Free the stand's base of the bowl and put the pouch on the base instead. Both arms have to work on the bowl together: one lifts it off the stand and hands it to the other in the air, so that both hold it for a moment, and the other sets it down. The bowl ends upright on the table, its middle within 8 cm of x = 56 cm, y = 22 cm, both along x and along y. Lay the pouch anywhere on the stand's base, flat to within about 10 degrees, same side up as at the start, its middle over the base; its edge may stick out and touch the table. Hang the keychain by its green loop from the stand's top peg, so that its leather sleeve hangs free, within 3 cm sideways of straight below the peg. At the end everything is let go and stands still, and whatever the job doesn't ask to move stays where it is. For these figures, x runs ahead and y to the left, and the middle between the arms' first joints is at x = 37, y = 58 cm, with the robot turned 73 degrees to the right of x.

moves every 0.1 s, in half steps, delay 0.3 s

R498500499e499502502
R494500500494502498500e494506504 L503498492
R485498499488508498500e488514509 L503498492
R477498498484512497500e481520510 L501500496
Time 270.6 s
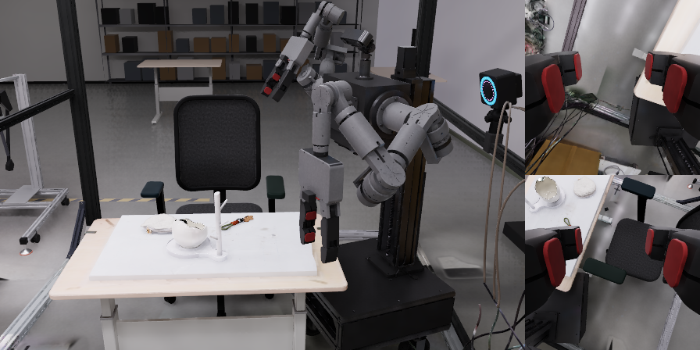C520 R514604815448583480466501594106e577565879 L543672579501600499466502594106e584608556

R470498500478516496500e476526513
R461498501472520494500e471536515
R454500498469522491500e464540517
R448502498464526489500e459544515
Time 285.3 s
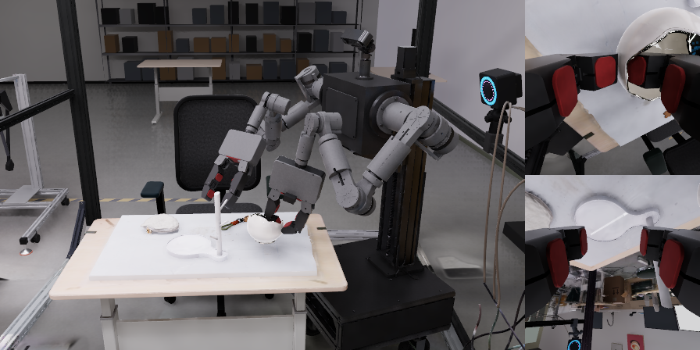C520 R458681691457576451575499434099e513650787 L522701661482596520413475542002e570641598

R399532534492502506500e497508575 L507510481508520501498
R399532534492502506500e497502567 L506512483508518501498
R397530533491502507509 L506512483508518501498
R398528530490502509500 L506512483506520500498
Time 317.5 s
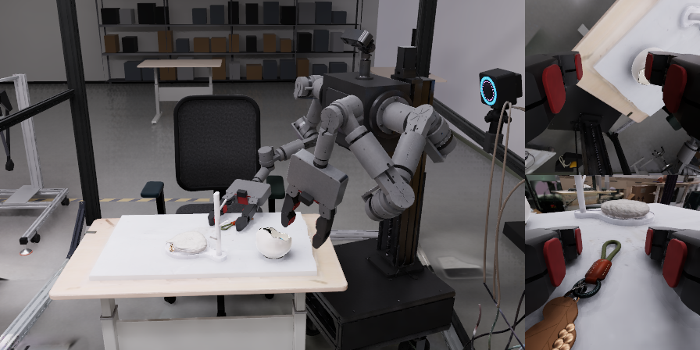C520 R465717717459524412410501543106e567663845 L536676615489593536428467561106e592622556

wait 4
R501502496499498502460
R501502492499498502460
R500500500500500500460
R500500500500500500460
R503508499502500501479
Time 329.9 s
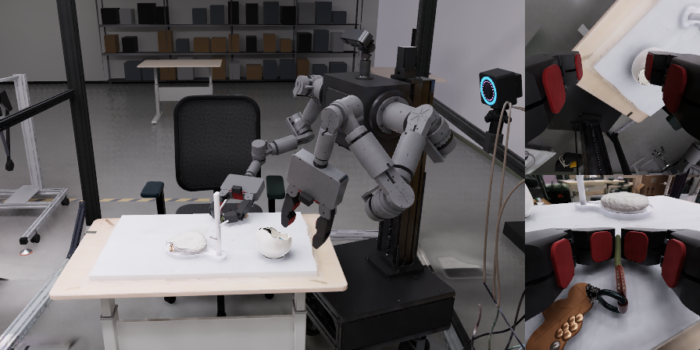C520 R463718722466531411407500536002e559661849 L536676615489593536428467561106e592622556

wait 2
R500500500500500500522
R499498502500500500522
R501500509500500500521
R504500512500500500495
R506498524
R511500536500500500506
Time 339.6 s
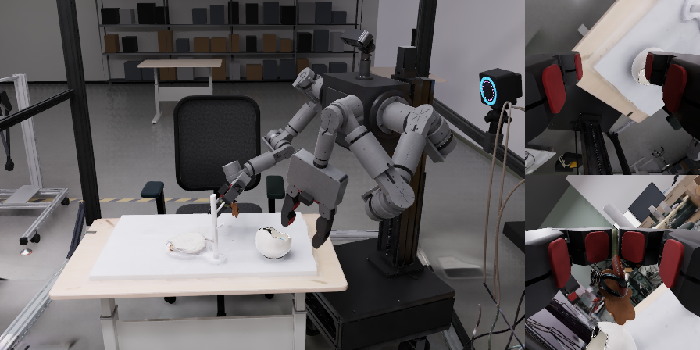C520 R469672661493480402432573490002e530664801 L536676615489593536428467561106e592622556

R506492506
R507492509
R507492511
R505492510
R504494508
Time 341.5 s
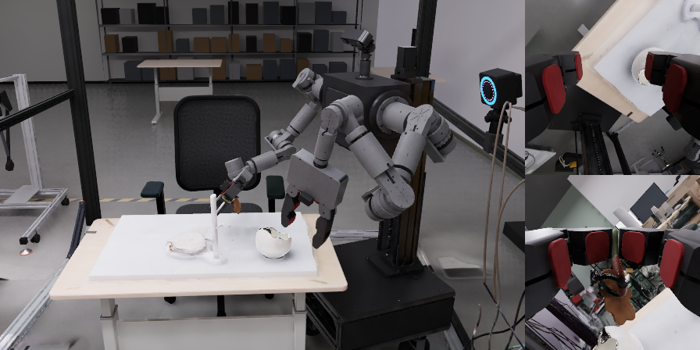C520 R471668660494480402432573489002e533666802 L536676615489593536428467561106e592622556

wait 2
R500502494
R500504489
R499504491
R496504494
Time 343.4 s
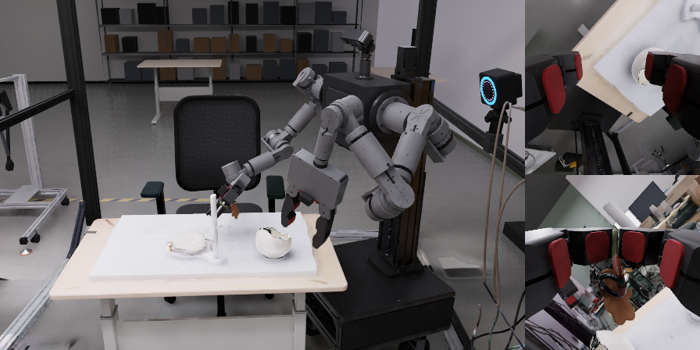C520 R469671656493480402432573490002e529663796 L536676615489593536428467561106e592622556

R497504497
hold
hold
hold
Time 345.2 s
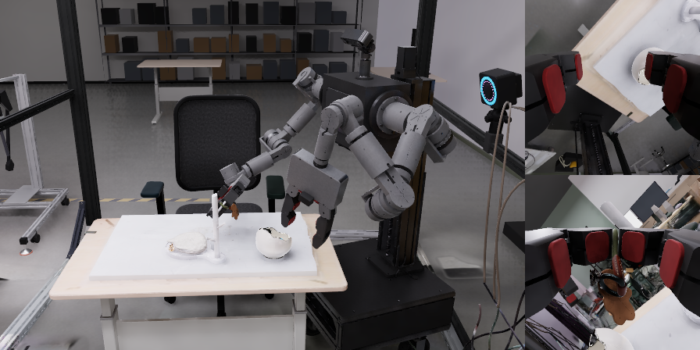C520 R470672657494479402432572488002e527662795 L536676615489593536428467561106e592622556

hold
R499502504
R500502506
R499502508500500500533
R499504510500500500533
R497506508500500500531
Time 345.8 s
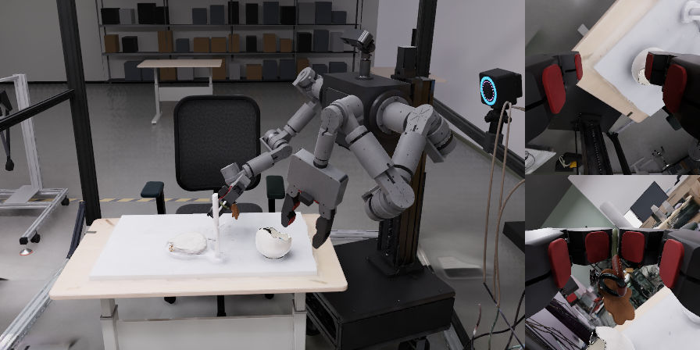C520 R470672657494479402432572488002e528662796 L536676615489593536428467561106e592622556

R498504506500500500494
R496508505500500500505
R499504502500500500509
R500502500
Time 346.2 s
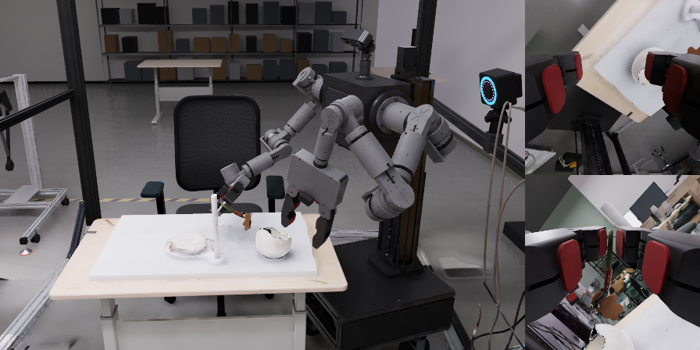C520 R469673659494479402432573488022e527662797 L536676615489593536428467561106e592622556

hold
R498500499500500500520
R500500500500500500495
R500500500500500500506
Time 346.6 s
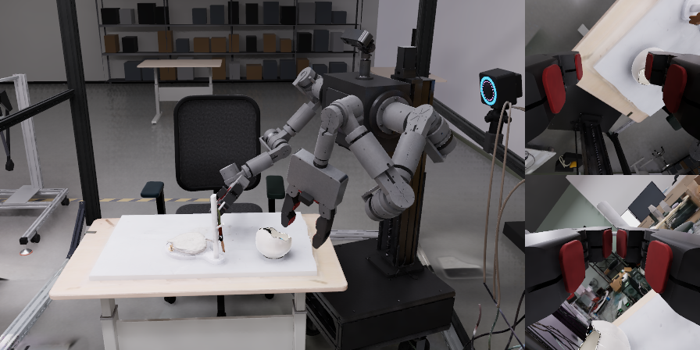C520 R468675660494480402432573490030e527662797 L536676615489593536428467561106e592622556

R500500500500500500515
hold
R502500501500500500508
R500500500500500500517
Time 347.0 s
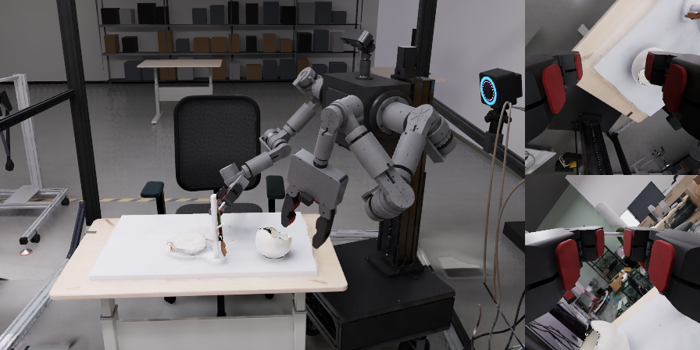C520 R468675660493480402432573490036e527662797 L536676615489593536428467561106e592622556

hold
R500500500500500500508
R500500500500500500518
hold
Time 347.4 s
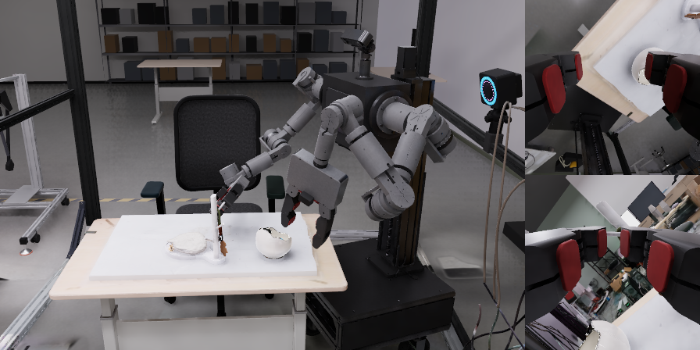C520 R468675660493480402432573490026e527662797 L536676615489593536428467561106e592622556

R500500500500500500508
R500500500500500500513
hold
R500500500500500500507
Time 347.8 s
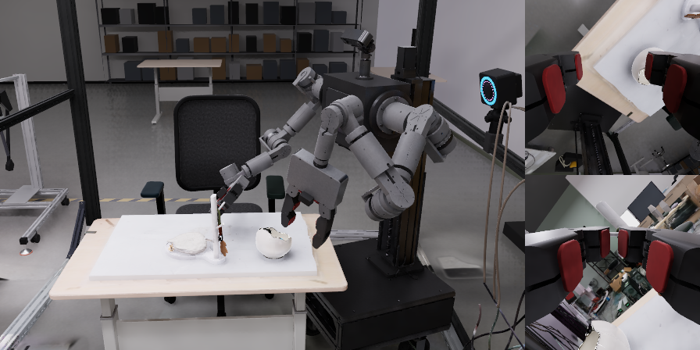C520 R468675660493480402432573490031e527662797 L536676615489593536428467561106e592622556

R500500500500500500519
hold
R500500500500500500509
R500500500500500500512
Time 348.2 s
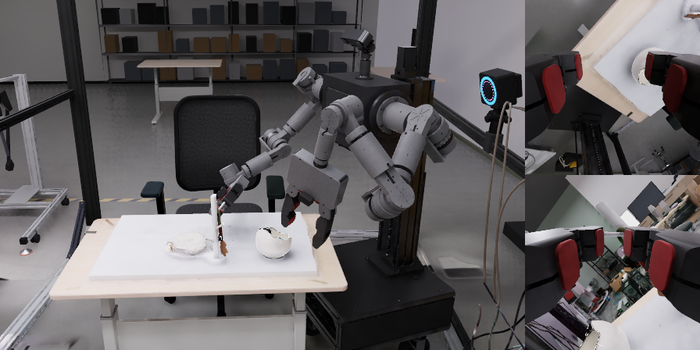C520 R468675660493480402432573490036e527662797 L536676615489593536428467561106e592622556

hold
R500500500500500500509
R500500500500500500512
hold
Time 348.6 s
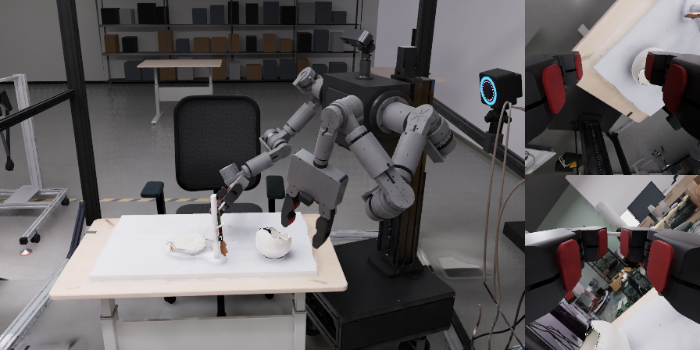C520 R468675660493480402432573490028e527662797 L536676615489593536428467561106e592622556

R500500500500500500509
R500500500500500500509
hold
R500500500500500500507
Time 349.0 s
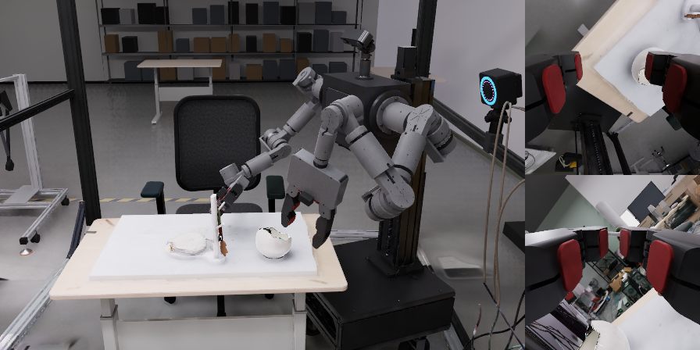C520 R468675660493480402432573490035e527662797 L536676615489593536428467561106e592622556

R500500500500500500511
hold
R500500500500500500510
R500500500500500500509
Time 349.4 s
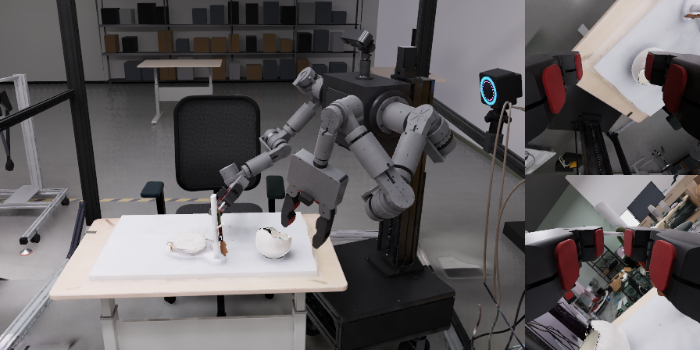C520 R468675660493480402432573490033e527662797 L536676615489593536428467561106e592622556

hold
R500500500500500500509
R500500500500500500508
hold
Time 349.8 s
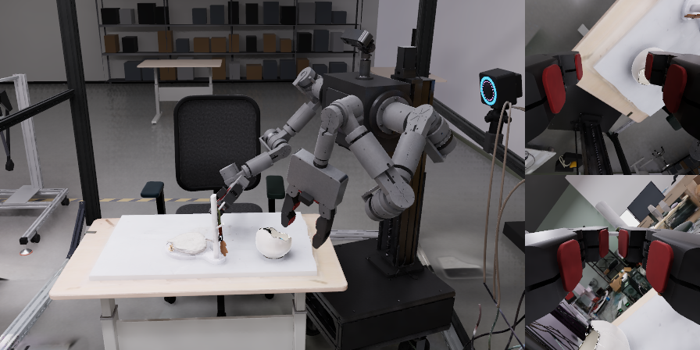C520 R468675660493480402432573490028e527662797 L536676615489593536428467561106e592622556

R500500500500500500509
R500500500500500500508
hold
R500500500500500500510
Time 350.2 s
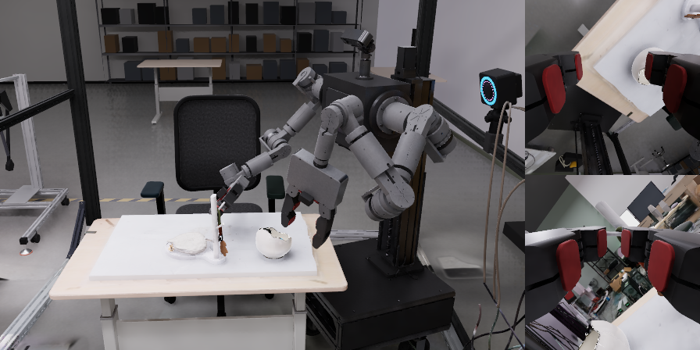C520 R468675660493480402432573490036e527662797 L536676615489593536428467561106e592622556

hold
hold
R500500500500500500515
hold
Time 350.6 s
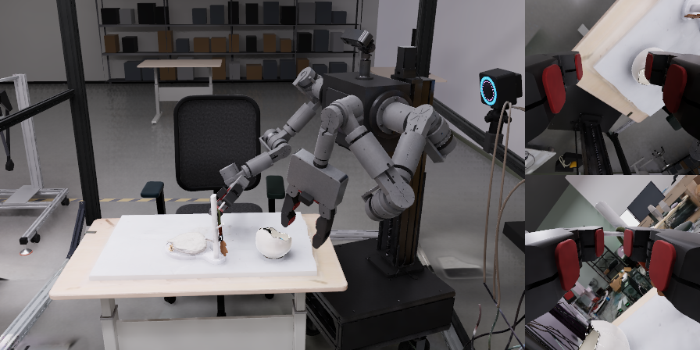C520 R468675660493480402432573490029e527662797 L536676615489593536428467561106e592622556

hold
R500500500500500500516
hold
hold
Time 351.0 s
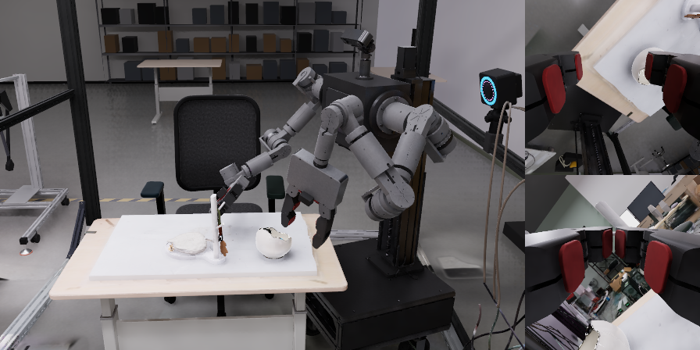C520 R468675660493480402432573490027e527662797 L536676615489593536428467561106e592622556

R500500500500500500516
hold
hold
R500500500500500500513
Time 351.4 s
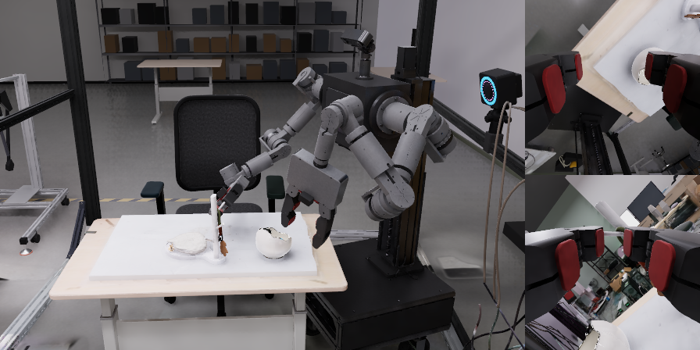C520 R468675660493480402432573490039e527662797 L536676615489593536428467561106e592622556

hold
R500498500500500500506
R500500500500500500522
hold
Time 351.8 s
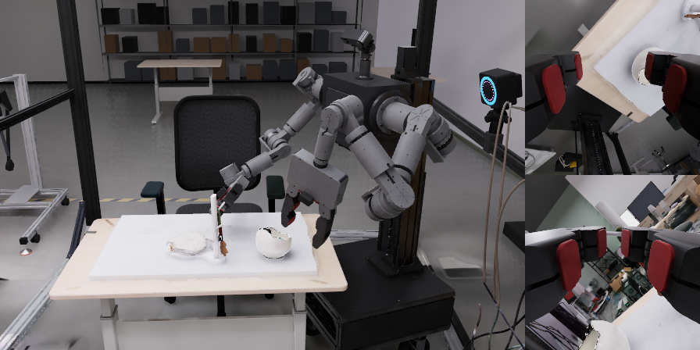C520 R468675660493480402432573490025e527662797 L536676615489593536428467561106e592622556

R500500500500500500509
R500498500500500500512
hold
R500500500500500500508
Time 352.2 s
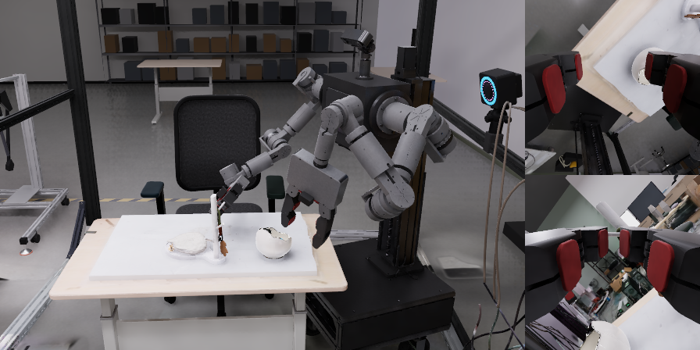C520 R468675660493480402432573490033e527662797 L536676615489593536428467561106e592622556

R500502500500500500508
hold
R500500500500500500508
R500498500500500500510
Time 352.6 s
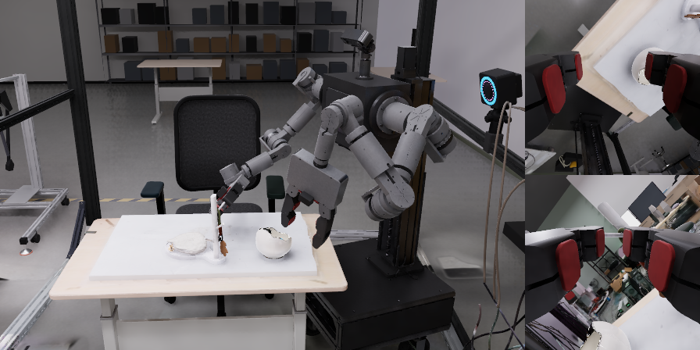C520 R468675660494480402432573490033e527662797 L536676615489593536428467561106e592622556

hold
R500500500500500500511
R500500500500500500512
hold
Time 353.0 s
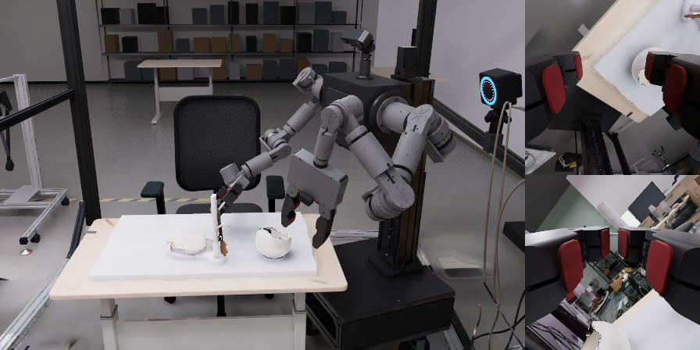C520 R468674660494480402432573489027e527662797 L536676615489593536428467561106e592622556

R500500500500500500509
R500500500500500500513
hold
R500500500500500500512
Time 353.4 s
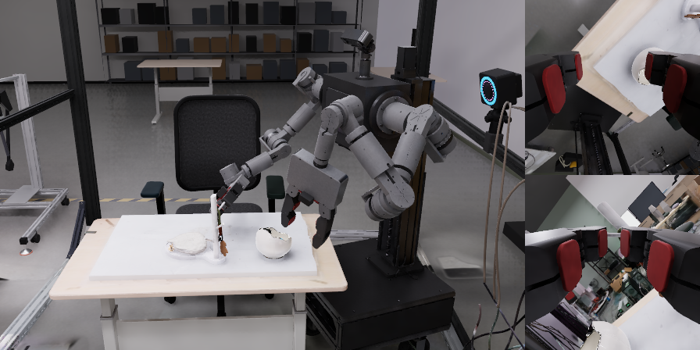C520 R468675660494480402432573489036e527662797 L536676615489593536428467561106e592622556

R500500500500500500510
hold
R500500500500500500515
hold
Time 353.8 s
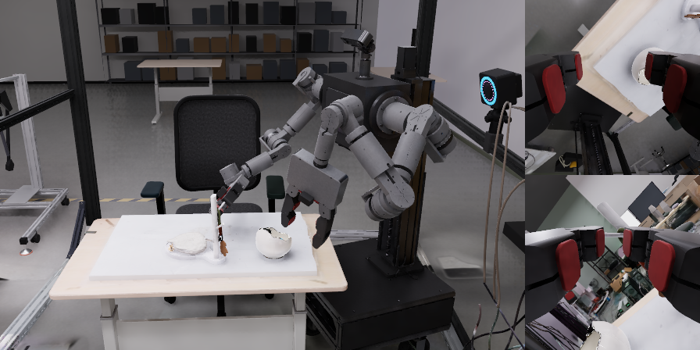C520 R468675660494480402432573489029e527662797 L536676615489593536428467561106e592622556

hold
R500500500500500500516
hold
hold
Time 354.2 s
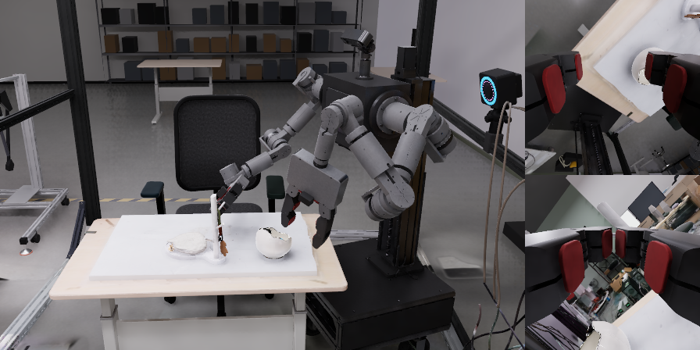C520 R468675660494480402432573490028e527662797 L536676615489593536428467561106e592622556

R500500500500500500516
R500500500500500500495
hold
R500500500500500500520
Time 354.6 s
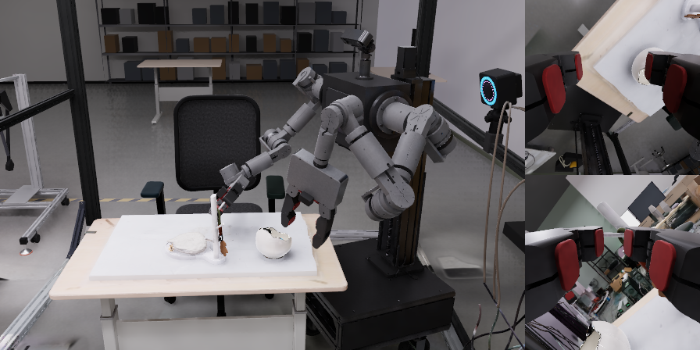C520 R468675660494480402432573490039e527662797 L536676615489593536428467561106e592622556

hold
hold
R500500500500500500518
hold
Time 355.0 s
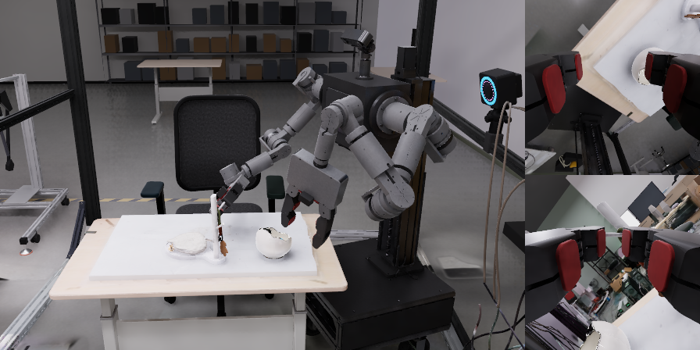C520 R468675660493480402432573490025e527662797 L536676615489593536428467561106e592622556

hold
R500500500500500500518
hold
hold
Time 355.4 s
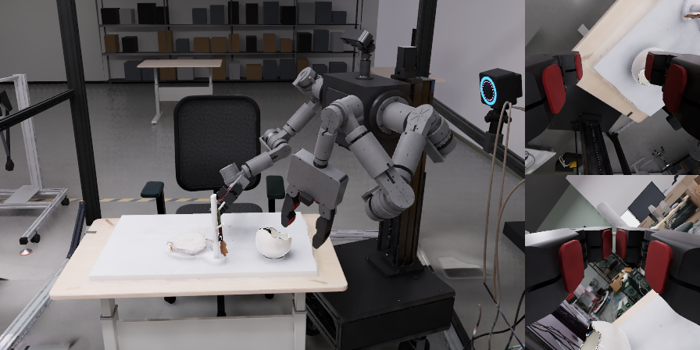C520 R468675660493480402432573490028e527662797 L536676615489593536428467561106e592622556

R500502500500500500509
hold
hold
R500500500500500500518
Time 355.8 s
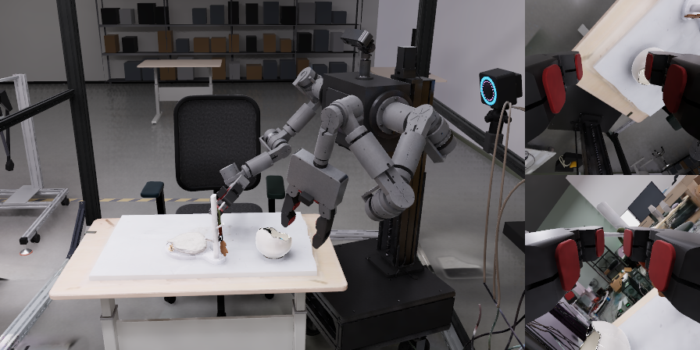C520 R468675660493480402432573490039e527662797 L536676615489593536428467561106e592622556

hold
hold
R500500500500500500513
hold
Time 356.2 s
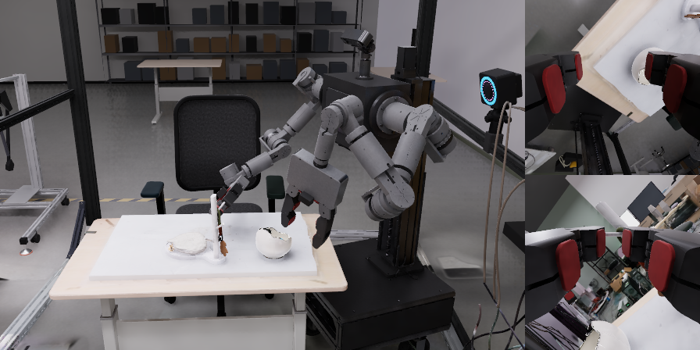C520 R468675660493480402433573490025e527662797 L536676615489593536428467561106e592622556

R500500500500500500505
R500500500500500500522
hold
R500500500500500500509
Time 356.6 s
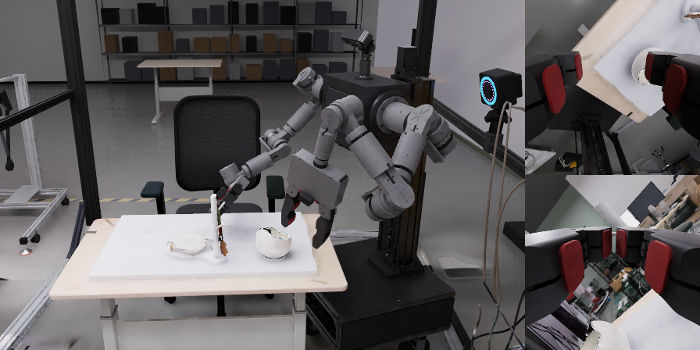C520 R468675660493480402433573490029e527662797 L536676615489593536428467561106e592622556

R500500500500500500512
hold
R500500500500500500508
R500500500500500500508
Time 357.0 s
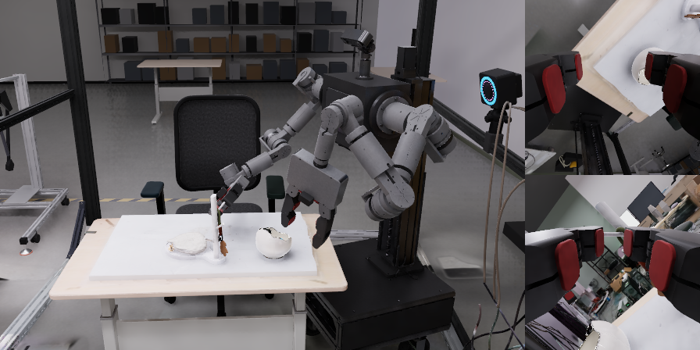C520 R468675660493480402433573490034e527662797 L536676615489593536428467561106e592622556

hold
R500498500500500500508
R500498500500500500510
hold
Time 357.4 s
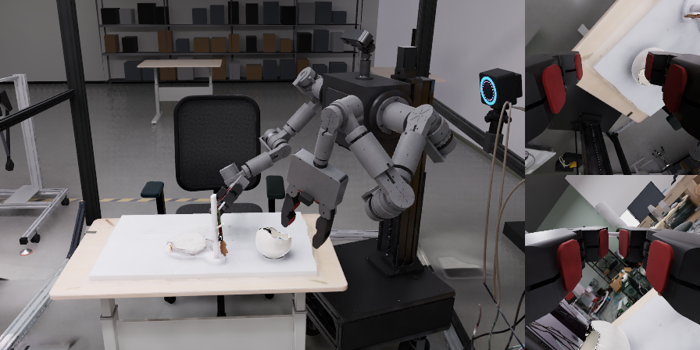C520 R468675660493480402433573490027e527662797 L536676615489593536428467561106e592622556

R500502500500500500511
R500500500500500500511
hold
R500500500500500500516
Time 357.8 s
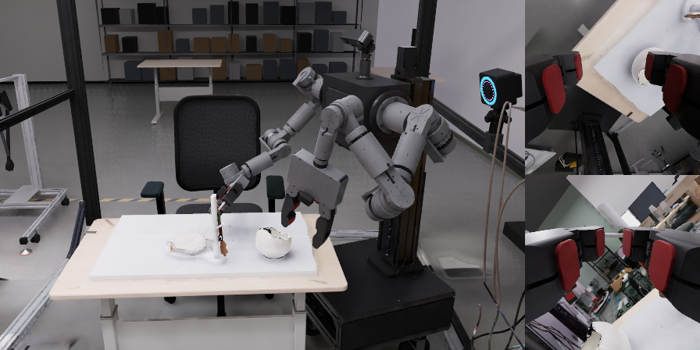C520 R468675660493480402432573490038e527662797 L536676615489593536428467561106e592622556

hold
hold
R500500500500500500515
hold
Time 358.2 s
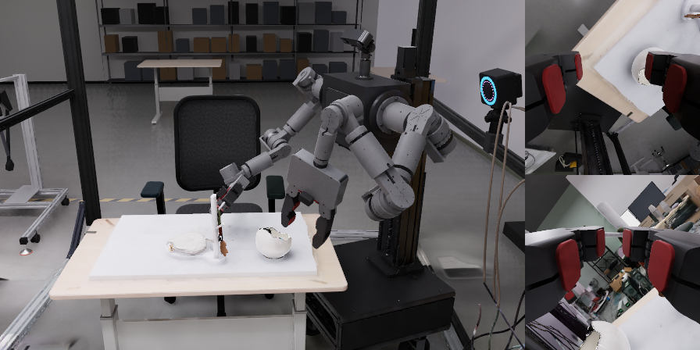C520 R468675660494480402432573490027e527662797 L536676615489593536428467561106e592622556

R502502511500500500504 L470496502492510510500
R503506522500500500521 L439492504487520519500
R503506527500500500504 L429488502486524522500
R501506528500500500510 L430488501485524524500
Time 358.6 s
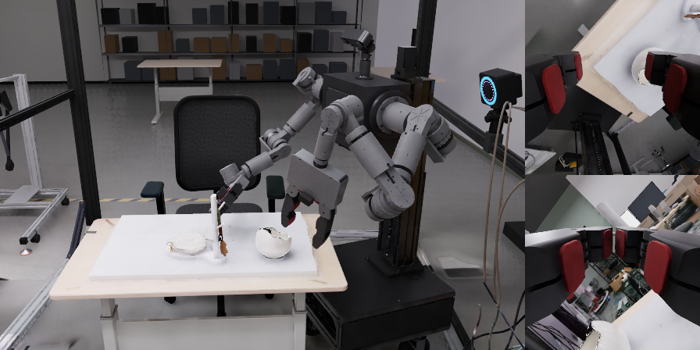C520 R468675660494480402432573489029e527662797 L535676614488593535429467562106e591622557

R501504539500500500518 L429490502485524524500
R504502548500500500520 L431490503485524524500
R505502563500500500518 L433488504485524524500
R505500570500500500530 L433490504486524522500
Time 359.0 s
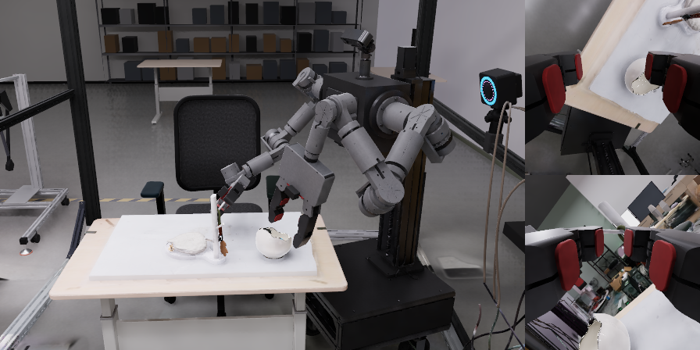C520 R469676666494480402432573490050e528663801 L521674615478593528447465577106e585620559

R504502573500500500519 L434490502486526522500
R505502574500500500524 L434490502485524524500
R506500572500500500520 L435490503485524524500
R505500574500500500521 L435492503484524522500
